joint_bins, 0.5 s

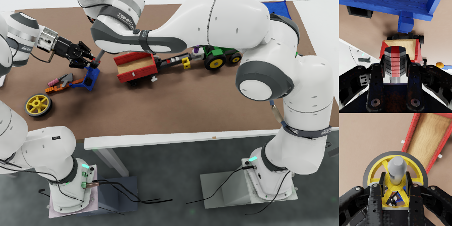R joints 60 26 -1 -75 -18 113 125, 426 199 249, 35 4 -94, -80 -50 -32, 35. L joints 6 0 -2 -136 -52 102 -48, 421 303 113, -17 -81 -56, 99 -13 -11, 33. Camera -235 17 914, 44 -3 -90, -6 -100 0

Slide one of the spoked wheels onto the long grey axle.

132 152 128 145 127 133 135 1 128 129 128 128 128 128 128 1
